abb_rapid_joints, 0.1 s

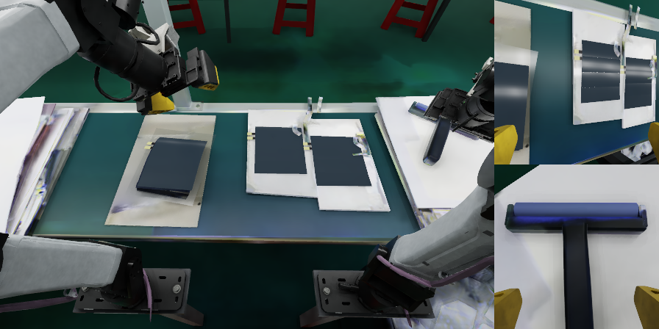R joints -35 91 61 -22 0 1, 341 -467 127, 51 -35 -78, -58 -81 -1, 80. L joints -10 75 76 -60 20 -22, 297 118 238, 40 -43 -81, 1 -88 47, 94. Camera -84 -1 553, 58 2 -82, 2 -100 -1
T_ROB_R: MoveAbsJ [-34.6,90.9,61.1,-21.8,0.1,0.8], vmax, fine, tool0;
T_ROB_R: g_MoveTo 79.8;
T_ROB_L: MoveAbsJ [-10.3,75.4,75.7,-60.4,20.4,-22.2], vmax, fine, tool0;
T_ROB_L: g_MoveTo 94.1;

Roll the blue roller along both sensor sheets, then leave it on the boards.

T_ROB_R: MoveAbsJ [-34.0,88.0,63.0,-24.2,0.4,0.7], vmax, fine, tool0;
T_ROB_R: g_MoveTo 80.2;
T_ROB_L: g_MoveTo 94.4;
